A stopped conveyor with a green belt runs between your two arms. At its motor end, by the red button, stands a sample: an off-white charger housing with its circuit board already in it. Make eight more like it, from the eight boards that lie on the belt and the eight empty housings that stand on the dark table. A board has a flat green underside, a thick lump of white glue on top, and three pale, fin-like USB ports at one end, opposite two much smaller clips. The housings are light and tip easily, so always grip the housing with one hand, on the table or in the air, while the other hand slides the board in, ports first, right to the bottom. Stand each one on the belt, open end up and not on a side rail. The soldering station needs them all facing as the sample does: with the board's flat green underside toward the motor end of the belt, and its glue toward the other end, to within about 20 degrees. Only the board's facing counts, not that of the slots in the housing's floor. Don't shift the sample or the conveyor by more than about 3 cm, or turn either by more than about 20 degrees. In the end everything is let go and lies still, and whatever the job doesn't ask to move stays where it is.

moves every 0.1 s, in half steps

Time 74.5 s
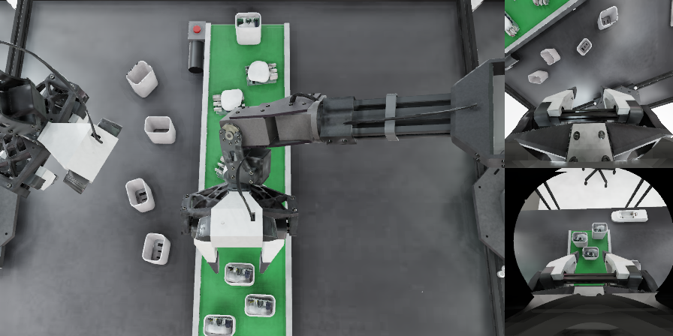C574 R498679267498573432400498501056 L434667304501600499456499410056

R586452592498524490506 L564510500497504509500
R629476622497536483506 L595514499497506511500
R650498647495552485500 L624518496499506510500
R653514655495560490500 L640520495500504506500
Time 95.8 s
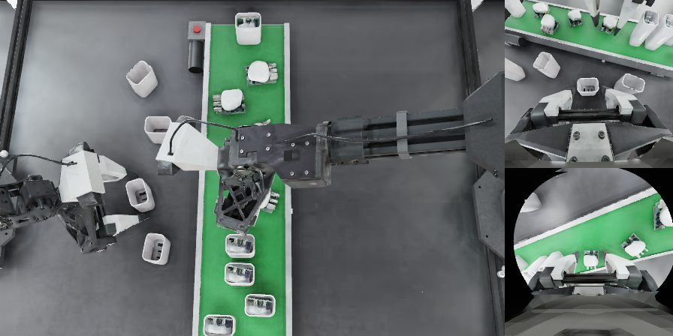C574 R500696296501600499532501595056 L454699295569568522530501405062

hold
hold
hold
R500500500500500500460 L500500500500500500460
R501498501501500501460 L500500500500500500460
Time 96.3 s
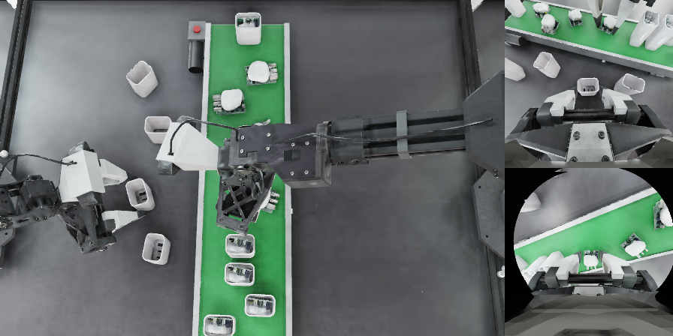C574 R500696296501600499532501595039 L454699295569568522530501405046

R493476502502500504460 L497488500501500496460
R484452502502500510466 L496476502501500493460
R487438502502500510466 L494456500502502486460
R486424500502500510466 L493444499505504483460
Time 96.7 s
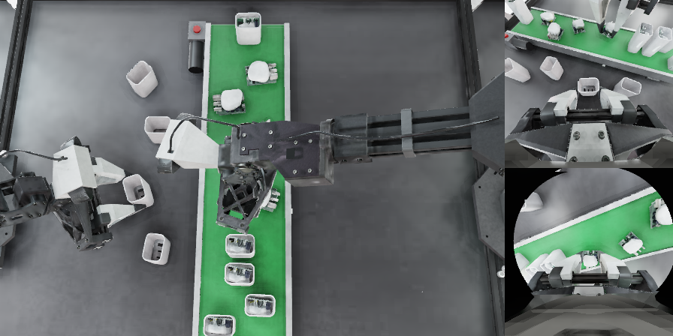C574 R500692296501600499532501595034 L454694296573564524532499405042

R489408500502498521490 L500436497505506480490
R489394500501494534490 L508432497505506477490
R489376503505488565490 L535438498504510479490
R493370502508482587490 L555448500502512480490
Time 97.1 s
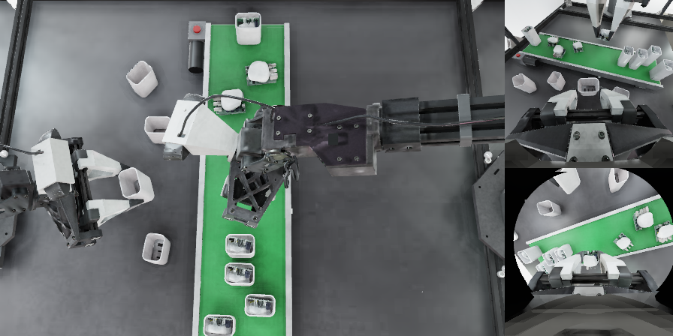C574 R498677297476597500526506596034 L457684296581554522527497404042

R492370503513482603490 L582454503501516482490
R492374503516482606490 L596462503501520484490
R492382500522484608490 L603466504504526490490
R493384502524488611490 L603468504505528491490
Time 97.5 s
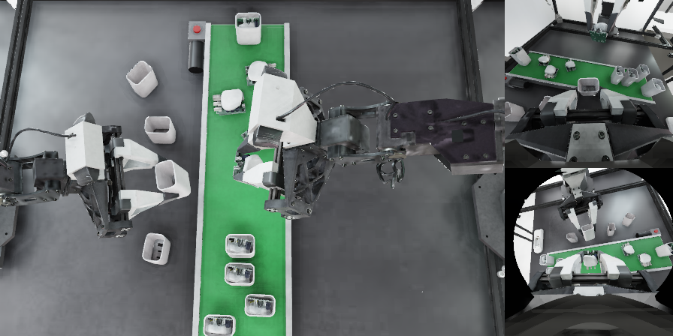C574 R496657298423564504511508599034 L473678297587547512517493402042

R493412499522490587490 L606466504507530493490
R492438500517494563490 L605468503511532494490
R490476502508500535490 L596468503514532497490
R490498502503500517490 L588468503514530497490
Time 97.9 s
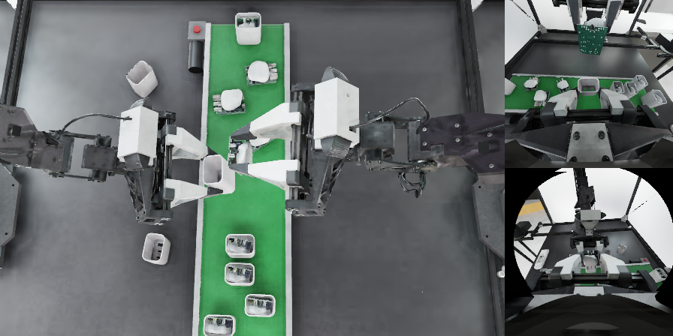C574 R494647299406532506506501600034 L489674298589545498500496400042

R490514499 L564472502514522497490
R490522499 L544478503513516495490
R493518499 L527482501507508496490
R494510500 L516484501
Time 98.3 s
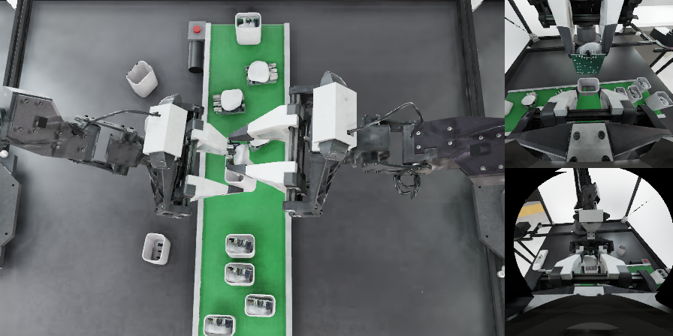C574 R493649299405531506506500600034 L495673299589545492491501400042

R494508500 L510484501
R496508499 L507484501
R496506499 L507486501
R496506499 L507484501
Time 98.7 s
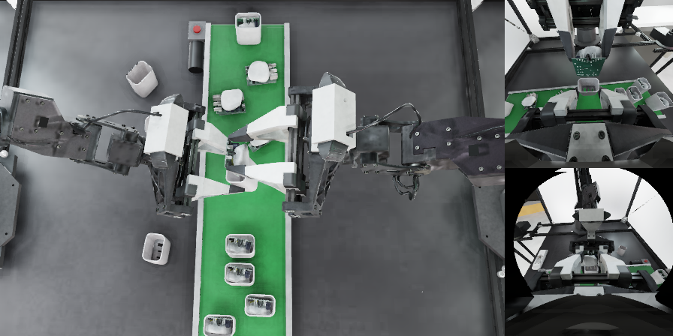C574 R493649299405531506506500600034 L496672299589545492491501400042

R496506502 L504488501
L503490500
L503492500
L503490500
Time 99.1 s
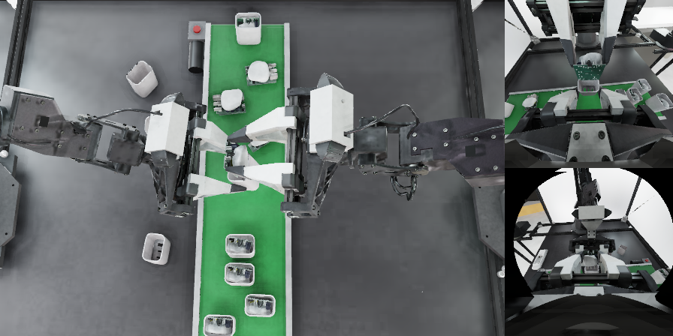C574 R493650299405532506506500600034 L497672299589544492491502400042

L500494500
L500496500
L500494500
hold
hold
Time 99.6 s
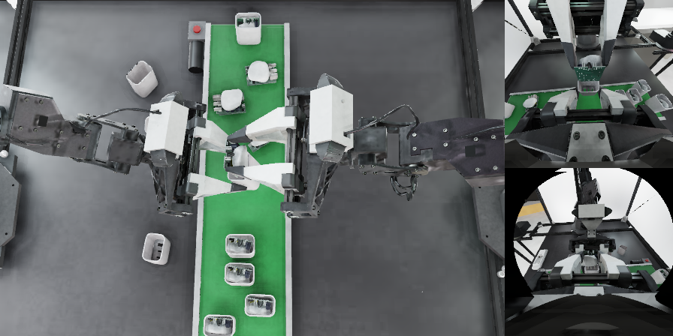C574 R493650299405532505506500600034 L497671299590544492491502400042

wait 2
R499502499
R497502500
R493508502497502500490
R490510505
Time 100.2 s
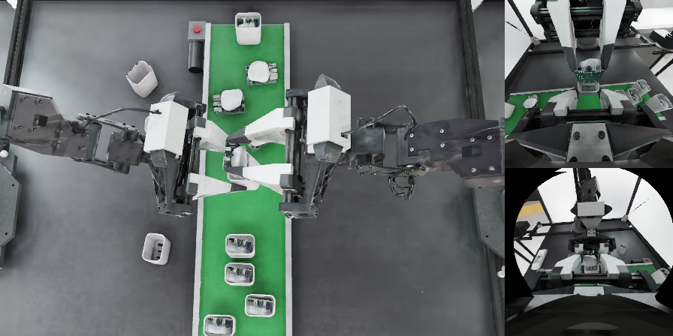C574 R492652299405532506506501600034 L497671299590544492491502400042

R492510503
R493508502497500500490
R497512500
R503520500
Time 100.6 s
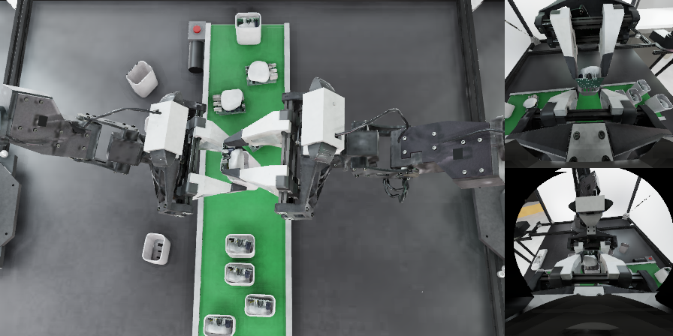C574 R491654299405532505507503600034 L497671299590544492491502400042

R507528501
R511538500
R513540498
R513540498
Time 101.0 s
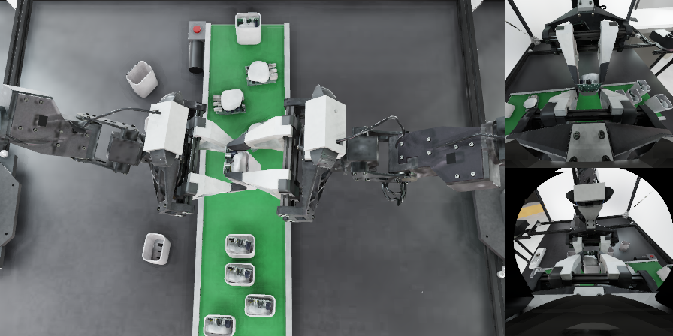C574 R492659299405531506507503600034 L497671299590544492491502400042

R511530500
R508522500
R508514500
R506512500
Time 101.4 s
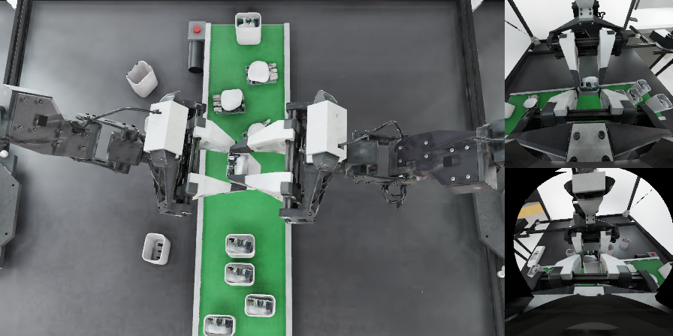C574 R493661299405531506507503600034 L497671299590544492491502400042

R506508500
R506508500
R506506500
R506508500
R503504500
R503504500
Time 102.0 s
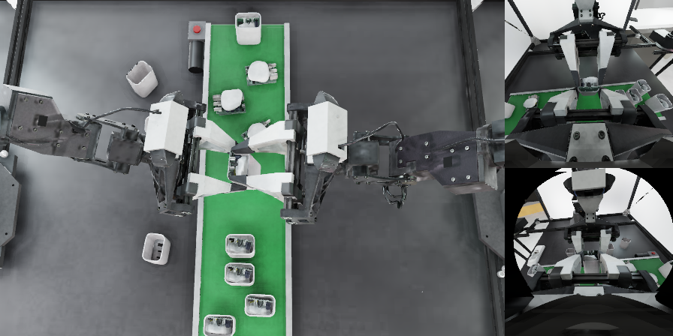C574 R493662299405532506507503600034 L497671299590544492491502400042

hold
R503504500
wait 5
R500500500500500500514
R500500500500500500509
R500500500500500500508
L500500494
